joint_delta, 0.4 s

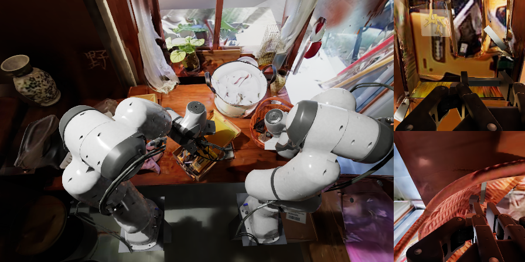R joints -19 -3 -8 -162 -87 162 69, 344 -452 75, 16 -42 -89, 26 89 -37, 14. L joints -50 -2 10 -154 2 152 4, 314 9 99, 2 0 -100, 74 67 1, 46. Camera -181 28 1105, 50 -2 -87, -5 -100 0

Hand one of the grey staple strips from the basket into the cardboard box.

R500592511550652489379501 L497573496505447562541460
